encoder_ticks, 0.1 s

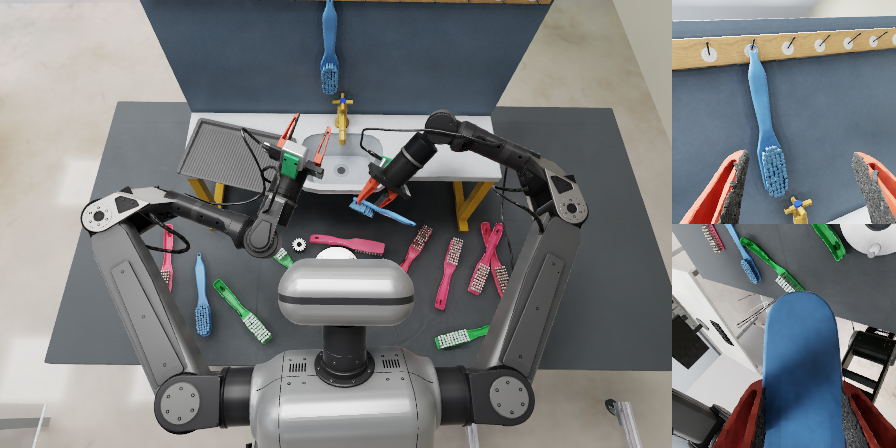R joints 49 148 -86 48 -72 63, 400 -66 344, -40 60 -69, -22 -79 -57, 36. L joints -50 149 -36 101 89 -86, 468 55 536, 87 -39 29, -36 -92 -15, 56. Camera -17 24 1172, 41 -2 -91, -2 -100 1
2605,3731,1066,2594,1224,2762,36,1478,3741,1641,3194,3056,1067,56

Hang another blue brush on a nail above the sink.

2639,3825,912,2634,1160,2877,0,1605,3661,1757,3363,2996,1145,57
